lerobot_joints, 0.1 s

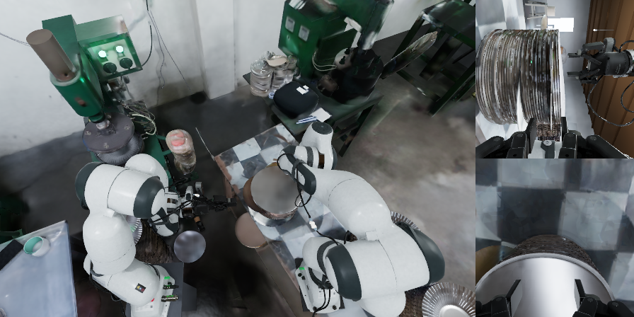R joints -15 -26 23 -155 18 127 56, 363 -291 184, -4 6 -100, -88 -47 1, 65. L joints -32 19 12 -158 -113 89 84, 288 -13 138, 5 -100 -1, 2 -1 100, 33. Camera -123 -8 1211, 51 -3 -86, -6 -100 0
{"right_j1.pos": -14.9, "right_j2.pos": -26.2, "right_j3.pos": 22.7, "right_j4.pos": -154.8, "right_j5.pos": 18.2, "right_j6.pos": 127.1, "right_j7.pos": 55.9, "right_grip.pos": 72, "left_j1.pos": -31.9, "left_j2.pos": 18.6, "left_j3.pos": 12.1, "left_j4.pos": -158.2, "left_j5.pos": -112.5, "left_j6.pos": 88.9, "left_j7.pos": 83.9, "left_grip.pos": 37}

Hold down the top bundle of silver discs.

{"right_j1.pos": -15.6, "right_j2.pos": -25.1, "right_j3.pos": 23.5, "right_j4.pos": -153.6, "right_j5.pos": 18.8, "right_j6.pos": 127.1, "right_j7.pos": 57.2, "right_grip.pos": 72, "left_j1.pos": -32.2, "left_j2.pos": 19.6, "left_j3.pos": 11.4, "left_j4.pos": -157.8, "left_j5.pos": -114.2, "left_j6.pos": 88.3, "left_j7.pos": 85.3, "left_grip.pos": 37}
